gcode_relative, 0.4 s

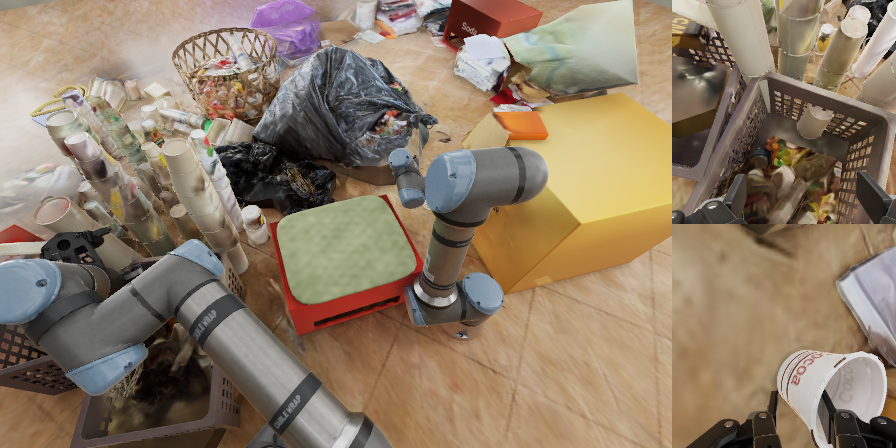R 436 -470 63, -7 -51 -86, -11 -85 52, 36. L 369 495 411, 47 -1 -88, 1 -100 1, 88. Camera -97 249 1016, 51 -29 -81, -51 -86 -1

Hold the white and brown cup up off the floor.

T1 G91 G1 X-0.1 Y0.5 Z0.6 A0.0 B0.0 C0.0 S35.7
